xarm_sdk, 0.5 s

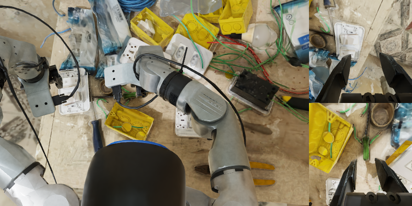R 310 45 51, -5 17 -98, 98 18 -1, 32. L 280 260 93, -1 0 -100, -35 94 0, 50. Camera 17 -15 883, 30 2 -95, 7 -100 0
right.set_servo_cartesian([310.0, 45.2, 51.2, -179.2, -10.3, 100.3])
right.set_gripper_position(334)
left.set_servo_cartesian([280.0, 260.3, 93.1, 179.9, -0.4, -159.5])
left.set_gripper_position(518)

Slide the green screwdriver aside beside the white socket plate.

right.set_servo_cartesian([312.4, 44.9, 36.1, -179.4, -10.2, 102.5])
right.set_gripper_position(321)
left.set_servo_cartesian([280.0, 260.2, 93.1, 180.1, -0.4, -159.6])
left.set_gripper_position(516)
